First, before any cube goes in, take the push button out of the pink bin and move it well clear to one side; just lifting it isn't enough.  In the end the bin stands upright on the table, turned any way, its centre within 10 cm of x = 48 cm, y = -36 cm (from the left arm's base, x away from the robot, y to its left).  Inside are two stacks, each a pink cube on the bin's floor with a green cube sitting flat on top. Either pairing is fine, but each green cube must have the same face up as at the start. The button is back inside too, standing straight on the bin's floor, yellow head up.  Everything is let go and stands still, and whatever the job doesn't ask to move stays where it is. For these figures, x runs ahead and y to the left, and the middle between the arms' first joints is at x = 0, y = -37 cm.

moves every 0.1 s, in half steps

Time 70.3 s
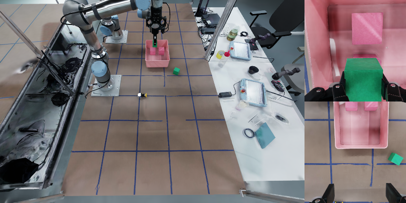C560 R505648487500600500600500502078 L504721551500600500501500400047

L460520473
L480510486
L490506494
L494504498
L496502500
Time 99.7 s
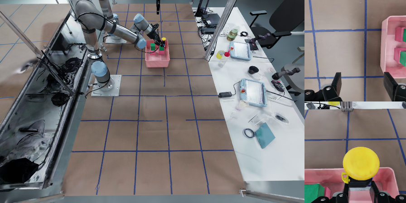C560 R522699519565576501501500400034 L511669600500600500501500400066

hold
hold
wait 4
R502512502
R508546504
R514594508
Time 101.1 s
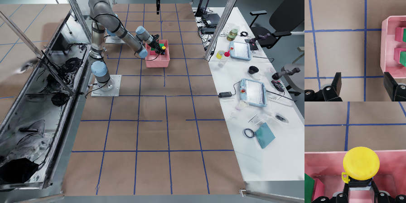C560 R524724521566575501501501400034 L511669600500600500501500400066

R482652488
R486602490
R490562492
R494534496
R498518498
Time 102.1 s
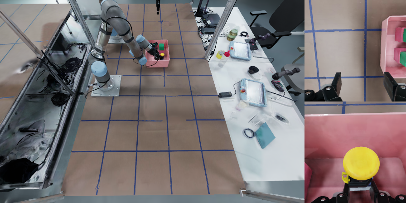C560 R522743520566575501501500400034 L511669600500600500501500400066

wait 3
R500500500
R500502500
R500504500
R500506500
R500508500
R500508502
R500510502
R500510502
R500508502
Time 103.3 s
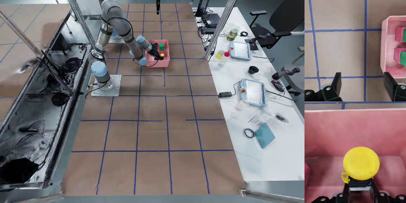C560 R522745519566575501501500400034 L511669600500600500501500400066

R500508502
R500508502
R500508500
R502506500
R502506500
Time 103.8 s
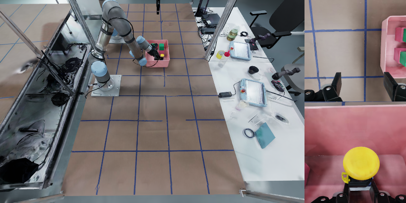C560 R522746520566575501501500400034 L511669600500600500501500400066

R502506500
R502506502
R500508500
R500500500
hold
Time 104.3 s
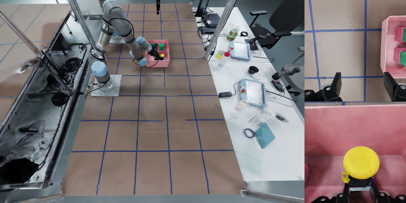C560 R522746520566575501501500400034 L511669600500600500501500400066

R500498500
hold
R500498500500500500537
R500498500500500500537
R500498500500500500537
R500498500500500500537
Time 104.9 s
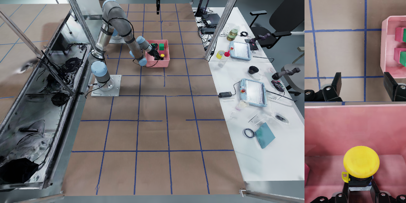C560 R522746520566575501501500400044 L511669600500600500501500400066

R500498500500500500535
R500498500500500500519
hold
hold
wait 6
R500452500
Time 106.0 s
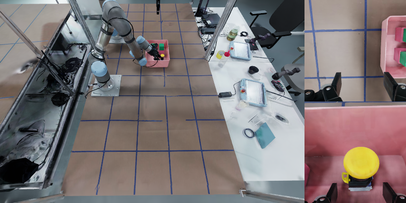C560 R522746520566575501501500400071 L511669600500600500501500400066

R500404500
R500356500
R500326500
R498358500
R498350500
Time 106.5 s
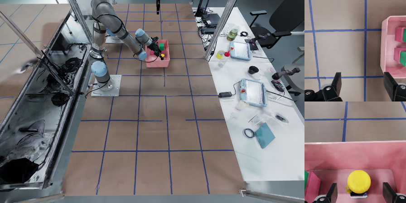C560 R522729519566575501501500400071 L511669600500600500501500400066

R498342500
R498374500
R500408502
R500446502
R500472502
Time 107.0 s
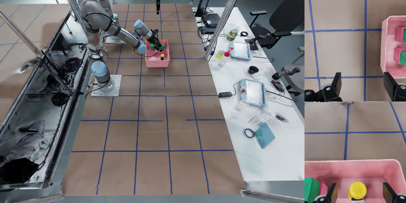C560 R522710519566575501501500400071 L511669600500600500501500400066

R500486502
R500492500
R500496500
hold
hold
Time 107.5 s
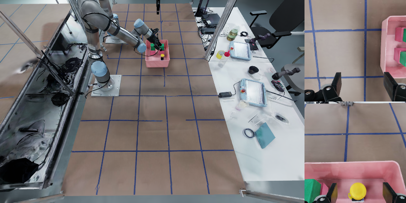C560 R522709519566575501501500400071 L511669600500600500501500400066

hold
hold
hold
hold
hold
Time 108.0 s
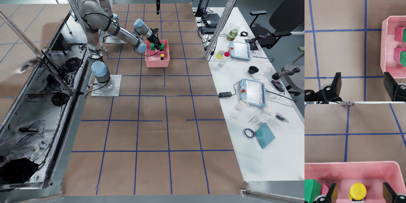C560 R522709520566575501501500400071 L511669600500600500501500400066

hold
hold
hold
hold
hold
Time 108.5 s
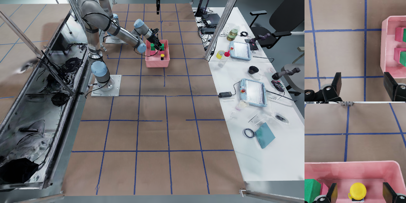C560 R522709519566575501501500400071 L511669600500600500501500400066

done
